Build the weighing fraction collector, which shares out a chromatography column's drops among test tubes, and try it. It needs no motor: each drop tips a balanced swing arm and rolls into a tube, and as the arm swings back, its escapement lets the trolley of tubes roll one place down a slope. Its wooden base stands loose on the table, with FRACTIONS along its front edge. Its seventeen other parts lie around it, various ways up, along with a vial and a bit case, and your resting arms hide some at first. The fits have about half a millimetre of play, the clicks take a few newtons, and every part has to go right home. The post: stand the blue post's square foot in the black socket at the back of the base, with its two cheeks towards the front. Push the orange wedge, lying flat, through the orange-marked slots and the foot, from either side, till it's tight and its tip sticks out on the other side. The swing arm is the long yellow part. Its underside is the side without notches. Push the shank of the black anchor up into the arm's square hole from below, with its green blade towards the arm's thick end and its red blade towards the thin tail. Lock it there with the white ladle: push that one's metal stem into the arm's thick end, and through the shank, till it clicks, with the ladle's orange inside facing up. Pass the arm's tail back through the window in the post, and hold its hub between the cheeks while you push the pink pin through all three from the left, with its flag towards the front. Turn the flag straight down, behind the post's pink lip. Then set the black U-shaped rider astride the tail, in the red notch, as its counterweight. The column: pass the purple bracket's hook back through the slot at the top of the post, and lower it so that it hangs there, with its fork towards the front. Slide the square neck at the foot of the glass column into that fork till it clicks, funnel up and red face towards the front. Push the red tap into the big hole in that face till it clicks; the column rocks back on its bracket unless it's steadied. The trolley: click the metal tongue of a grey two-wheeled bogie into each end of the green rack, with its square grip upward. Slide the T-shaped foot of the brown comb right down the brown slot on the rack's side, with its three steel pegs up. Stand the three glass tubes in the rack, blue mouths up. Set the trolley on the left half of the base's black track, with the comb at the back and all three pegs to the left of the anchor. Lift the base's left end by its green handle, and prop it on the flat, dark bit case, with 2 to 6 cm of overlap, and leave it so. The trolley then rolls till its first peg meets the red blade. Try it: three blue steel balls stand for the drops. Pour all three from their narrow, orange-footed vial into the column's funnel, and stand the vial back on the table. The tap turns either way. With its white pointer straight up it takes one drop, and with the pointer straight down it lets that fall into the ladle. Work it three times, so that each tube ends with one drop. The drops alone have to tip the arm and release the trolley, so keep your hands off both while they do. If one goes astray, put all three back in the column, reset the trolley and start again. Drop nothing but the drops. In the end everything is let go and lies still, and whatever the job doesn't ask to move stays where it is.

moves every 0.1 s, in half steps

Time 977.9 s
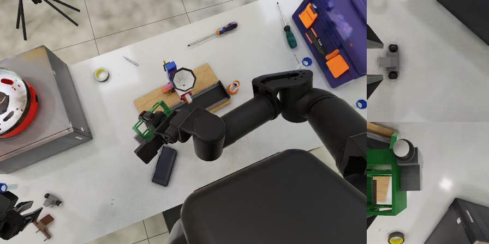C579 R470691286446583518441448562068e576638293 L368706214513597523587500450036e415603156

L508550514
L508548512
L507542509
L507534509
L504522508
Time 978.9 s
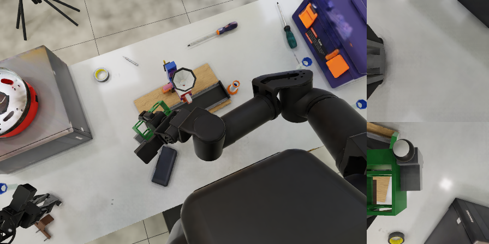C579 R470691286446583518441448562068e576638293 L371720217513597522587500450036e411608165

L500508504
L500508504
L502510505
L503508503503498499465
L501502503502498501465
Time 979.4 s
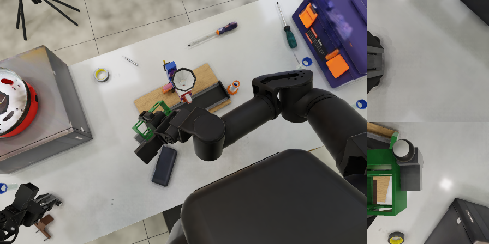C579 R470691286446583518441448562068e576638293 L371722218513596523587500451021e412610166

L499500502500500500478
L502500501500500500483
L502500501500500500483
L502500501500500500483
hold
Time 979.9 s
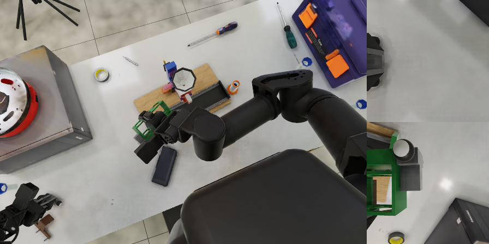C579 R470691286446583518441448562068e576638293 L371722218513596523587500451018e412610166

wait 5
R494492498510492508490
R491486495517484517490
R490480488525472524490
R488476487534466530490
R490478486536464528490
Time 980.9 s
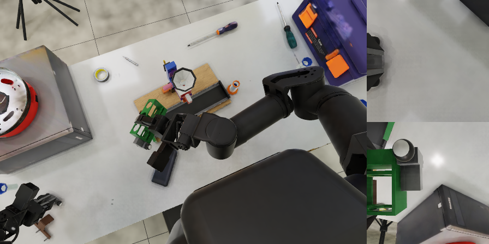C579 R466686285429567521444428540068e583636294 L371722218513596523587500451018e412610165

R490482486537462526490
R487490489540462523490 L500486500
R488498491542464518490 L498474499
R487502489545462512490 L513444522504496495490
R486502491546462508490 L532420540509490488490
